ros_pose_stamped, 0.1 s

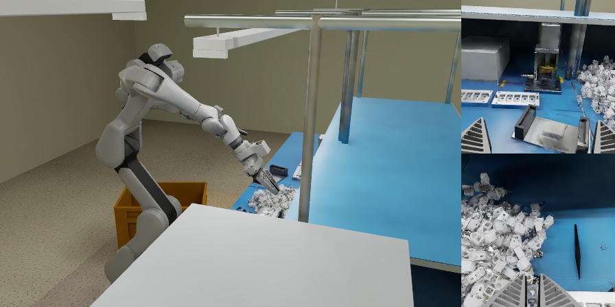R 643 -202 147, 64 9 -76, 0 -99 -12, 13. L 337 260 199, 93 0 -36, 1 -100 2, 119. Camera 993 -1658 848, -33 88 -34, 94 35 0
right_pose: {position: {x: 0.6432, y: -0.2023, z: 0.1474}, orientation: {x: -0.938, y: 0.021, z: -0.342, w: 0.057}}
right_gripper: {position: 0.0126}
left_pose: {position: {x: 0.3366, y: 0.2602, z: 0.1994}, orientation: {x: 0.824, y: 0.011, z: 0.566, w: 0.007}}
left_gripper: {position: 0.1191}

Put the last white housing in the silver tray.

right_pose: {position: {x: 0.6412, y: -0.2378, z: 0.1373}, orientation: {x: -0.936, y: 0.022, z: -0.346, w: 0.064}}
right_gripper: {position: 0.0000}
